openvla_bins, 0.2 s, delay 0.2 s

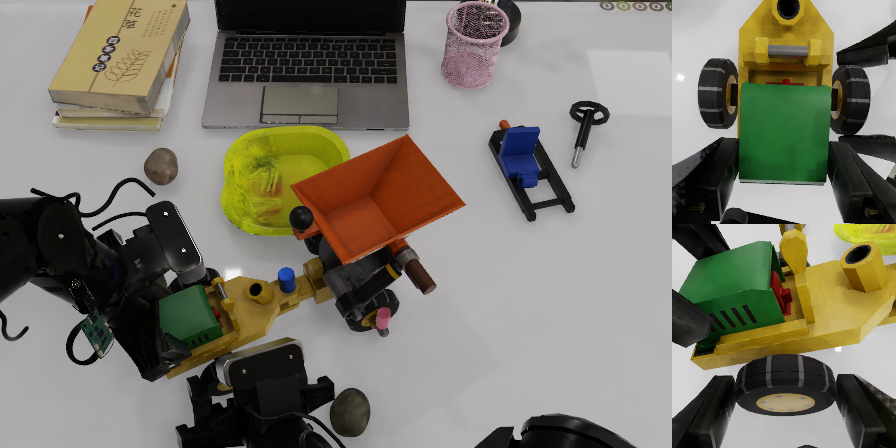R -110 164 726, -50 -32 80, 87 -20 46, 64. L -175 102 703, 28 43 86, 44 74 -51, 54. Camera 726, 0 -56 -83

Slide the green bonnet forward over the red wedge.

128 128 128 128 128 128 161 130 127 129 129 130 127 37
